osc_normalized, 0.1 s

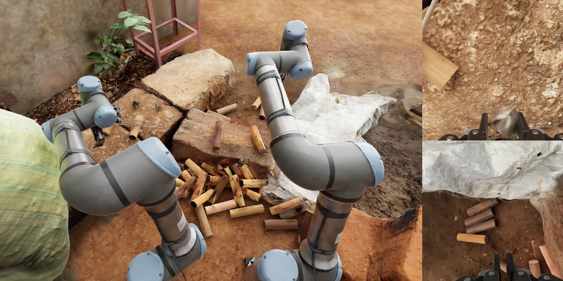R 744 -332 348, 25 -14 -96, -79 55 -28, 11. L 526 485 197, -12 20 -97, -86 -50 0, 35. Camera -103 31 1100, 57 -4 -82, -3 -100 3

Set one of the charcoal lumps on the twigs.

[0.000, 0.000, 0.000, 0.000, 0.000, 0.000, 0.76, 0.014, -0.003, 0.006, -0.002, -0.001, 0.006, 1.00]
